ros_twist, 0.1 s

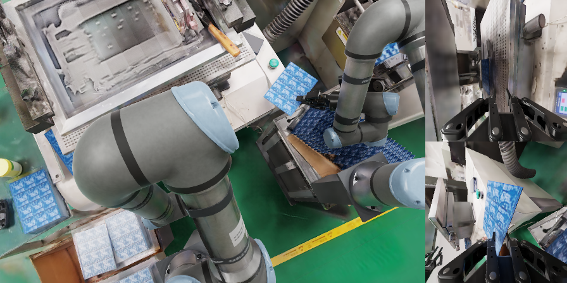R 374 -321 -186, 56 66 -51, -33 -39 -86, 26. L 482 172 49, 88 5 -47, -47 -2 -88, 27. Camera 183 153 858, 17 -8 -98, -42 -91 0

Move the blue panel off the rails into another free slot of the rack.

right_twist: {linear: {x: -0.002, y: -0.006, z: 0.060}, angular: {x: 0.21, y: 0.16, z: -0.08}}
right_gripper: {position: 0.000}
left_twist: {linear: {x: -0.002, y: 0.004, z: 0.000}, angular: {x: 0.00, y: 0.00, z: 0.00}}
left_gripper: {position: 0.027}
